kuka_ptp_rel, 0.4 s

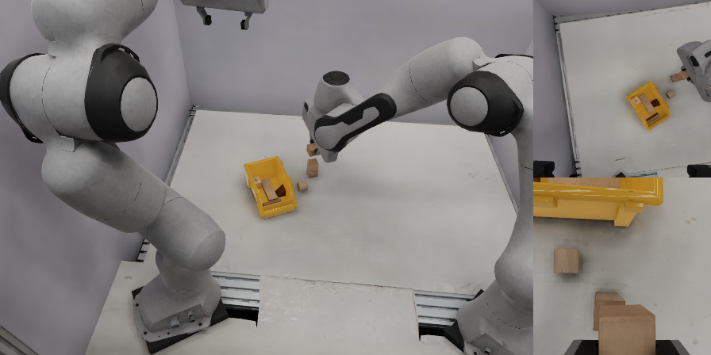R joints -18 34 11 -108 -12 150 -21, 496 76 128, 12 11 -99, 89 42 15, 30. L joints 24 -24 20 -111 8 88 39, 425 319 562, 0 -1 -100, -15 -99 1, 78. Camera -434 123 993, 67 8 -74, 11 -99 0

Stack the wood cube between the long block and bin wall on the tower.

R: PTP_REL {A1 -0.14, A2 1.50, A3 -0.13, A4 0.31, A5 -0.24, A6 1.12, A7 0.20}
R: GRIP(20.2)
